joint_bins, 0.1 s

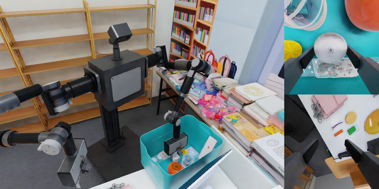R joints 22 26 -11 -109 102 95 -2, 436 -469 301, 0 0 -100, 72 -69 0, 54. L joints -19 98 53 -96 -104 34 -79, 526 86 24, 10 -2 -99, -19 -98 0, 57. Torso joints 530. Base. Camera 901 -538 997, -62 55 -56, 66 75 0

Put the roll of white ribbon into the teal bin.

128 128 128 128 128 128 128 167 128 128 128 128 128 128 128 232 128 128 128 128
